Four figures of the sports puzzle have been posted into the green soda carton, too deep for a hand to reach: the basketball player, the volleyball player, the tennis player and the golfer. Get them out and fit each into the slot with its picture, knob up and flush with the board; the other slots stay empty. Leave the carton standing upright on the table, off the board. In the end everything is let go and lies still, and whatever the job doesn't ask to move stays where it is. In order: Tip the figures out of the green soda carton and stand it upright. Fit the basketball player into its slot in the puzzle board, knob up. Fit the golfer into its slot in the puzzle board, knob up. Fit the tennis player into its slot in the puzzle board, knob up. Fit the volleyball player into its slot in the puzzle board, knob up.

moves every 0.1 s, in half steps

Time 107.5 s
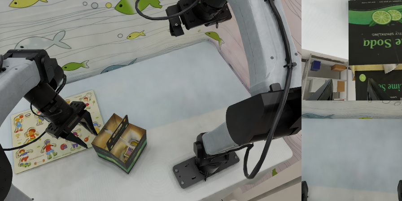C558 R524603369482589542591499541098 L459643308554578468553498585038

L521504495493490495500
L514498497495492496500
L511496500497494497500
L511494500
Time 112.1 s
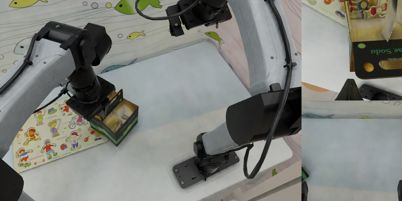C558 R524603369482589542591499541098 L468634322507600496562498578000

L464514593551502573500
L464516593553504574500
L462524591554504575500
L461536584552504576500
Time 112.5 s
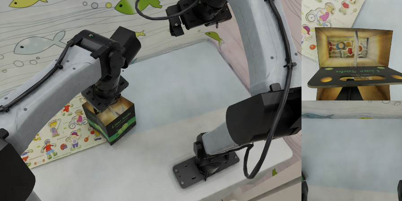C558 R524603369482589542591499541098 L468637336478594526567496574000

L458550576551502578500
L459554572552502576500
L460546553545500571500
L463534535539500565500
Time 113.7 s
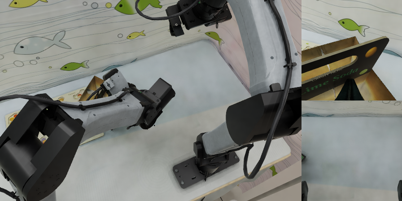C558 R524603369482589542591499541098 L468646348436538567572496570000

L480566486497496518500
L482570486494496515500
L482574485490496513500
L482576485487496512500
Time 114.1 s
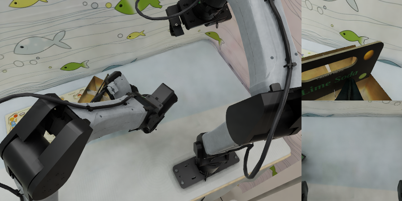C558 R524603369482589542591499541098 L468644347432524570571496570000

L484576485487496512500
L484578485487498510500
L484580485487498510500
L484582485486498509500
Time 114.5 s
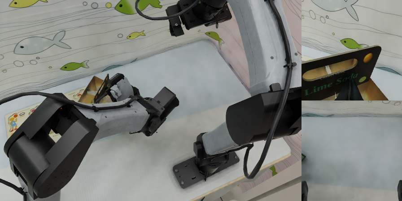C558 R524603369482589542591499541098 L468643347430515570570495571000

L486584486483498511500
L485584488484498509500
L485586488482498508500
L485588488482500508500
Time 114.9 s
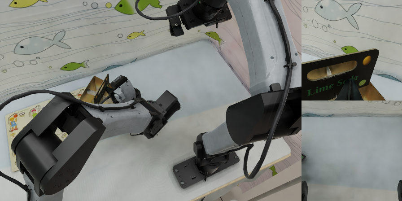C558 R524603369482589542591499541098 L469642346429506570570495571000

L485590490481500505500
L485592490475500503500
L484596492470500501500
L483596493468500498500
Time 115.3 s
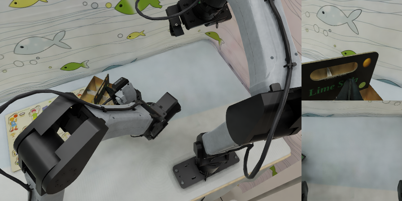C558 R524603369482589542591499541098 L469641346429501570570493571000

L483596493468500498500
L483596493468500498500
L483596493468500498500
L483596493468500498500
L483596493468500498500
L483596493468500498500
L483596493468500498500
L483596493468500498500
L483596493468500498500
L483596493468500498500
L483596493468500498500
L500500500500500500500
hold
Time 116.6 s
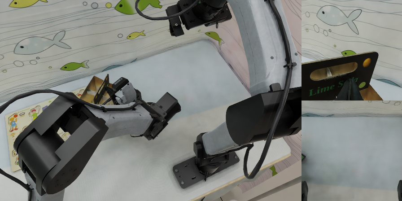C558 R524603369482589542591499541098 L469641346429501570570493571000

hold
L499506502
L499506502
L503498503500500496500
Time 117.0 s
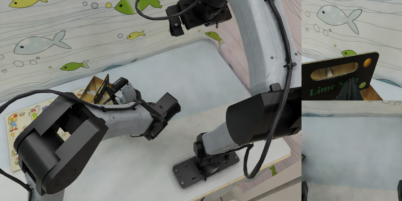C558 R524603369482589542591499541098 L469641346429501570570493571000

L507490505501502492500
L514470508505504483500
L520450510508506473500
L519426516505506461500
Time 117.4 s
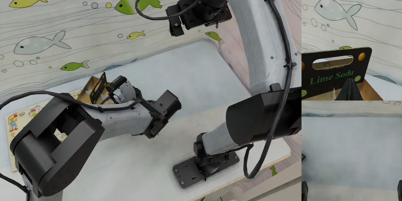C558 R524603369482589542591499541098 L469641346430506571570490571000

L518406520502508456500
L492408527487506446500
L464420531468504440500
L430442535455502435538
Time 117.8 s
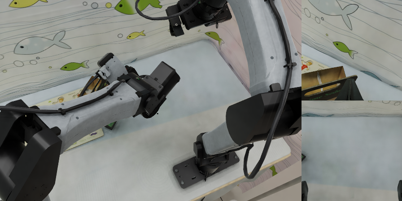C558 R524603369482589542591499541098 L467627351436534569566478572007

L417462536450500429538
L418488522446506425522
L429504511444508422500
L451516489447514417500
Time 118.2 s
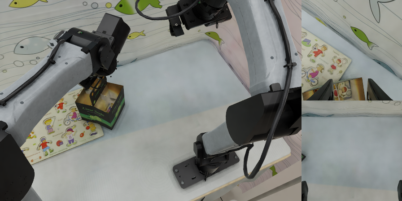C558 R524603369482589542591499541098 L449625354453574548552480583037

L471520476448516413500
L497524458449518409500
L514522454452516408500
L534524451455512407500
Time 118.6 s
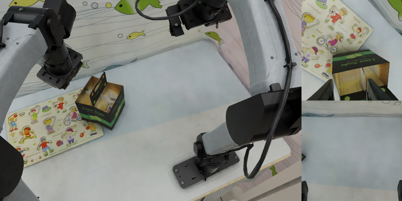C558 R524603369482589542591499541098 L442630345493598519544486589037

L544524453455508405500
L550514459461502407500
L552504467465498409500
L543506484475496428500
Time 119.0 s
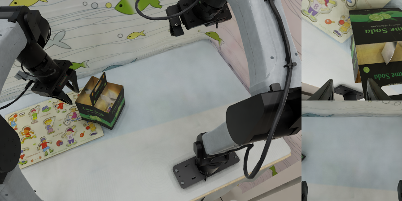C558 R524603369482589542591499541098 L446635336536593492535494594037

L532514500482496446500
L521524512487498467500
L510534513486500482500
L502532511489500489500
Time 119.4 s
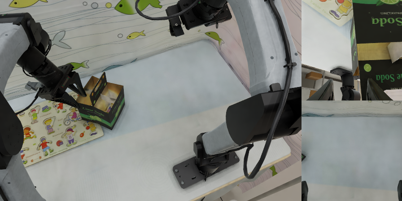C558 R524603369482589542591499541098 L449640336552583483532499595037

L496524511494502493500
L494510510
L492504510
L490500509
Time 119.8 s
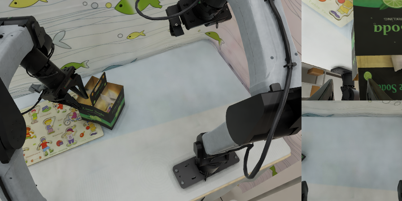C558 R524603369482589542591499541098 L450642336554582480532502595037

L491500507
L491500507
L493502506
L496502505
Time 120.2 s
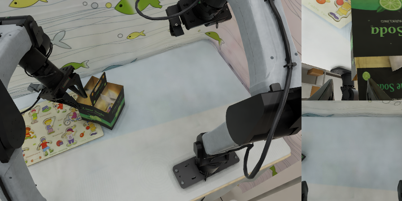C558 R524603369482589542591499541098 L449642337554582481533500595037

L497502503
hold
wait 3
L499504504
L498510506
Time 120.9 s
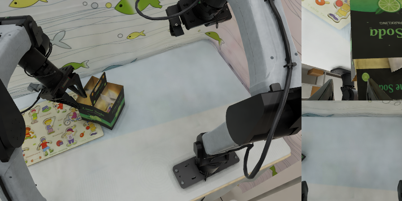C558 R524603369482589542591499541098 L448642337554582481533500594037

L495516507496500499500
L494522509495500496500
L500524504495502496500
L508522497495502496500
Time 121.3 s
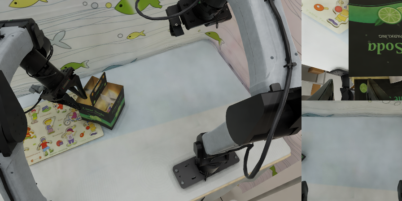C558 R524603369482589542591499541098 L448646338555581479533502594037

L516520493496502494500
L520522488493504495500
L521526485491504494500
L522526483491504494500
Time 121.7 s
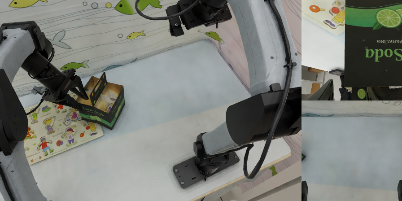C558 R524603369482589542591499541098 L448648338557579479533502595037

L517520483493504497500
L517514485493504497500
L513512488494504500500
L513512488494504500500
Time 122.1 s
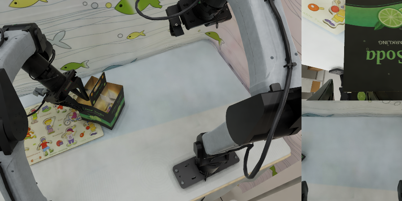C558 R524603369482589542591499541098 L449648338558578479532502595037

L511512487494504500500
L511512487494504500500
L511512487496504500500
L506508491
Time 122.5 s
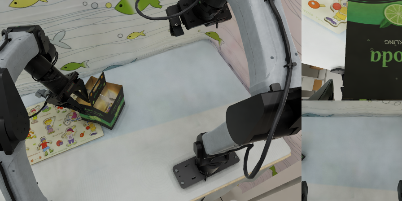C558 R524603369482589542591499541098 L451650337558578476534504594037

L501504496
hold
hold
L498500499499500502463
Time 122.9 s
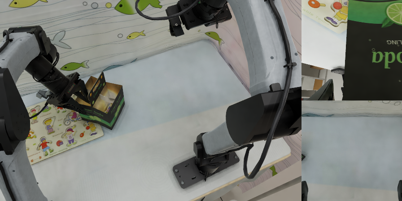C558 R524603369482589542591499541098 L451650337558578476534504594037

L498500499499500502463
L498500499499500502486
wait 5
L498494499502498501498
L498488499504498501498
L499472502509500506498
L499458502514502508498
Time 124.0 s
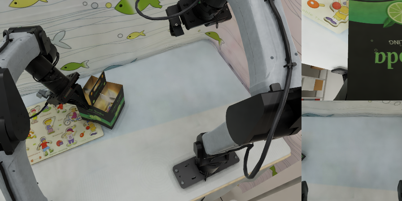C558 R524603369482589542591499541098 L451650337558578476535503594002

L497444507518508524498
L496432516523512539498
L499428525532516551498
L502428527536516555498
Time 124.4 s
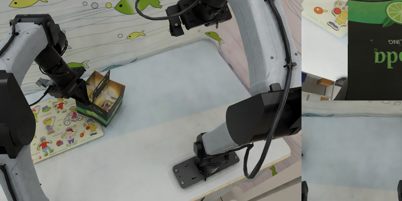C558 R524603369482589542591499541098 L452645338538589477543505590002

L501434524539516558498
L499440525541514559498
L497448529545514561498
L496450533547514561498
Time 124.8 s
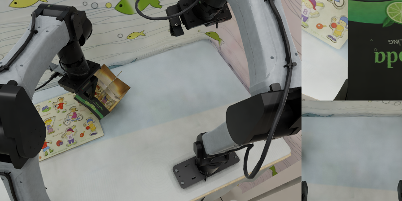C558 R524603369482589542591499541098 L456640341508599489552506585002

L495458530548514559498
L492464525548512559498
L490476520548512559498
L491484518548512559498
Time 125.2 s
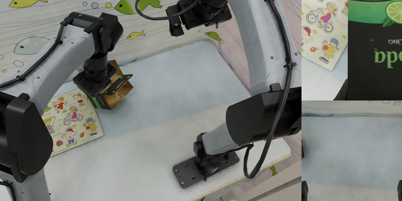C558 R524603369482589542591499541098 L460640344482598509559504581002

L486482514539510548498
L482476512532506538498
L479466511525502523498
L479460509521498512498
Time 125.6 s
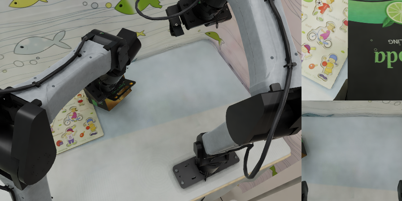C558 R524603369482589542591499541098 L460643345462590523563507578002

L487460506516500504498
L492462505514500501498
L494466504513500501498
L497466503511500500498
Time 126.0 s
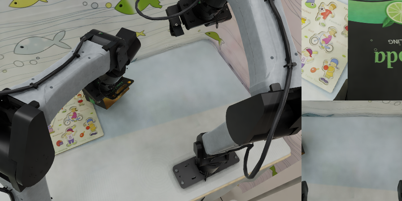C558 R524603369482589542591499541098 L459641346460588525562506578002

L497472501509500499498
L499482502507502498498
L499492502
hold
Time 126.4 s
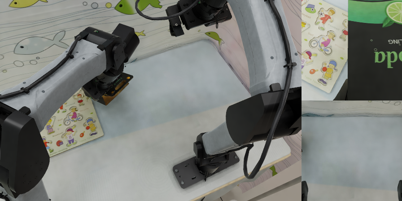C558 R524603369482589542591499541098 L459638346461587529562502578002

L501504498
L501504498
L500504500
L500504500
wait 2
L504508501502502505498
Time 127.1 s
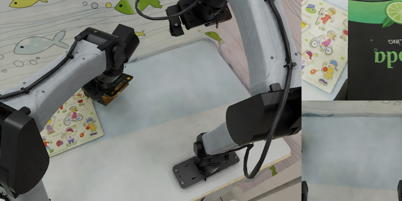C558 R524603369482589542591499541098 L459638346461587529563502578002

L505512504507502509498
L509522506515506521498
L508528507524508531498
L506534507528510539498
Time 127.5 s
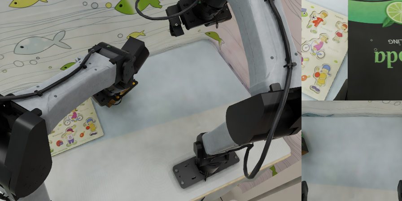C558 R524603369482589542591499541098 L463644347455580539567501574002

L502530507533508541498
L493522506532504540498
L489518502530500539498
L487516501529496537498
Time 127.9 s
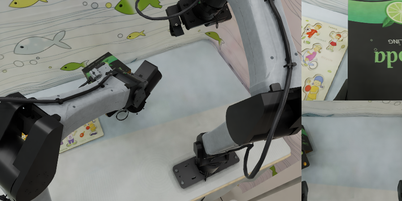C558 R524603369482589542591499541098 L465649347445564554571501571002

L487520499527494536498
L489526500524494533498
L491526501523494530498
L492520499518496524498
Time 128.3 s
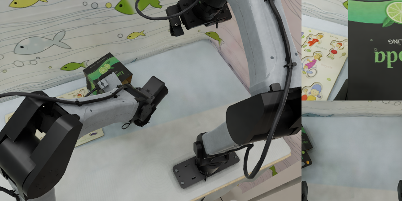C558 R524603369482589542591499541098 L465652347438550560570502571002

L492516499515496521498
L492514499514496518498
L494516500512496518498
L494516498511496517498
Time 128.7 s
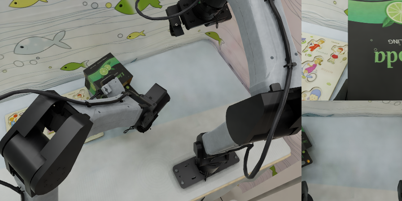C558 R524603369482589542591499541098 L465654346434540563570503572002

L496512499511498517498
L498508499513498516498
L496506499513498516498
L497506497511498517498
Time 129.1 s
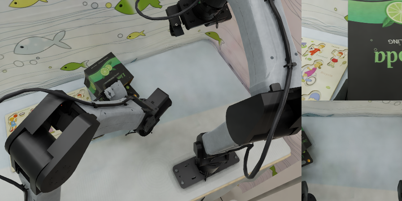C558 R524603369482589542591499541098 L465654346432533565570502572002

L497506497511498517498
L499506497511498517498
L499506497511498515498
L498506499511498515498
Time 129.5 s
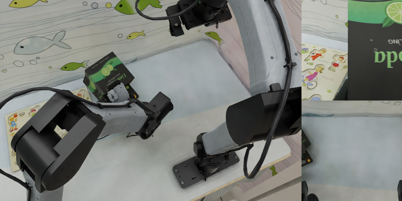C558 R524603369482589542591499541098 L465653346430525567570503572002

L496504499513498516498
L497506497512498518498
L497506497511498517498
L499506497509498514498
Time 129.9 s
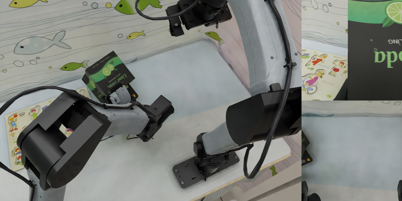C558 R524603369482589542591499541098 L465653346429517568569503572002

L499506497508498512498
L500508500505498508498
L500510500504498506498
L501508503
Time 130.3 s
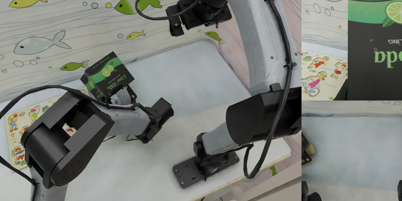C558 R524603369482589542591499541098 L465653345428513568569504573002

L505506504
L506504507
L505500504
hold
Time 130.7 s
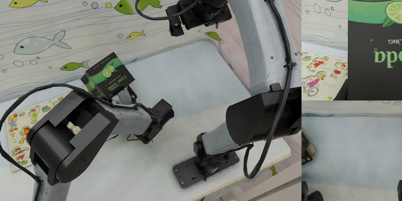C558 R524603369482589542591499541098 L465654345427512568568503573002

hold
hold
hold
hold
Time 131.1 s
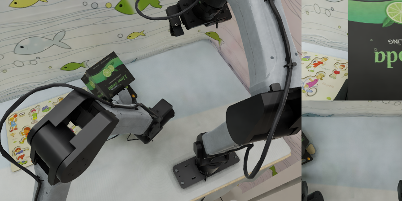C558 R524603369482589542591499541098 L465654346427512568568503573002

hold
hold
L500496500501500503498
L497490501504500506498
L483490506504496506498
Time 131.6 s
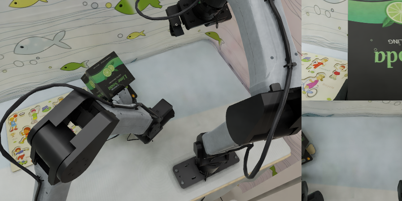C558 R524603369482589542591499541098 L465653346427510568568502573002

L465492508502490505498
L498496493497502507498
L533498483496512505498
L501500492496502505498
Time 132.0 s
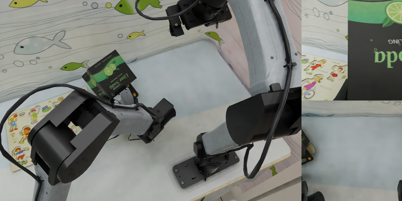C558 R524603369482589542591499541098 L468653346429509569570502572002

L455500504497488503498
L474500501499494502498
L519500490500508500498
L517500489499506502498
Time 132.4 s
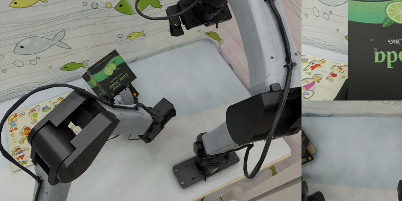C558 R524603369482589542591499541098 L468653346429509570570501571002

L488500493496498505498
L470500501497492503498
L474500505501492498498
L481500503
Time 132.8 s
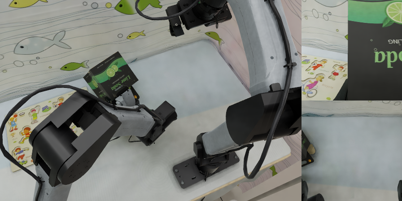C558 R524603369482589542591499541098 L467653345429509569570505571002

L488500504
L488500504
L487500506
L488500504
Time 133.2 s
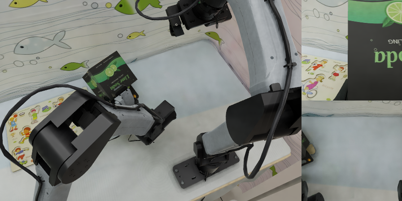C558 R524603369482589542591499541098 L467652345428509569569504572002

L491500501
L496500499
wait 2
L500492500495500496498
L498482499489502489498
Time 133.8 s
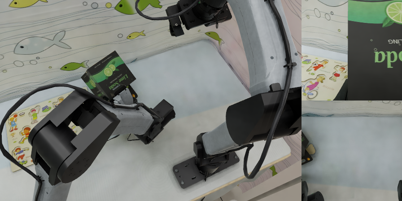C558 R524603369482589542591499541098 L466653345427509568569504573002

L503468499475500471498
L503452497463500458498
L511454498456498438498
L519466497451498427498
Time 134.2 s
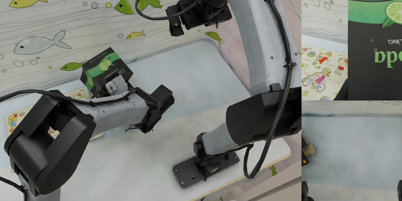C558 R524603369482589542591499541098 L465647345429530563568508573002

L522474476444498424498
L524478460440500423498
L528468438441498419498
L531458422442496417498
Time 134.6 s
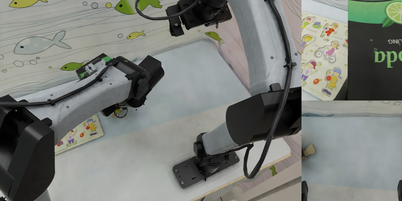C558 R524603369482589542591499541098 L463640340445573540567509574002

L534456412445494414498
L538458408445494414498
L540468404445494414498
L545476402446496412498
